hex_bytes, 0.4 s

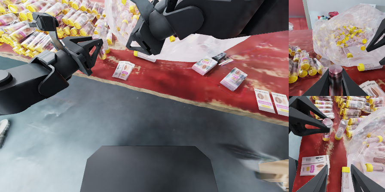R -30 197 291, -66 64 39, 34 -21 92, 39. L -134 208 302, 56 0 83, 83 1 -56, 19. Base. Camera 275, 0 86 51, 100 -1 0

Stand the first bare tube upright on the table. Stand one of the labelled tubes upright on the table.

6708546889955D955F8F57838567DD7B68057DAFFF800800800
